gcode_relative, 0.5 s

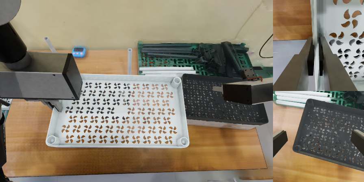R 521 -250 267, 50 11 -86, 16 -99 -3, 73. L 428 237 339, -10 0 -99, -3 -100 0, 4. Camera 287 68 718, 44 -5 -90, -2 -100 5

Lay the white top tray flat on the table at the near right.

T1 G91 G1 X-23.1 Y29.3 Z-31.8 A2.8 B-9.8 C13.3 S63.2
T2 G91 G1 X-43.1 Y-29.2 Z-73.9 A-0.2 B0.2 C1.6 S0.0
